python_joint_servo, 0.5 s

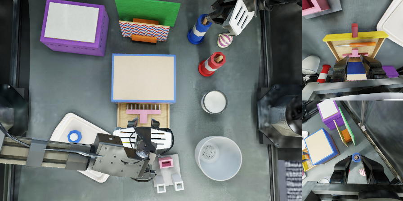R joints -53 -11 34 32 36 -41, 278 -180 172, 25 57 -79, 86 -50 -9, 26. L joints -11 30 -3 21 68 69, -15 -1 55, 34 -3 -94, 3 100 -2, 40. Camera -5 -1 700, 8 -3 -100, 0 -100 3
right.servo_j([-0.932, -0.194, 0.599, 0.551, 0.627, -0.720])
right.gripper.move(0.026)
left.servo_j([-0.200, 0.516, -0.057, 0.374, 1.183, 1.213])
left.gripper.move(0.040)

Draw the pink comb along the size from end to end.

left.servo_j([-0.195, 0.550, -0.043, 0.378, 1.158, 1.198])
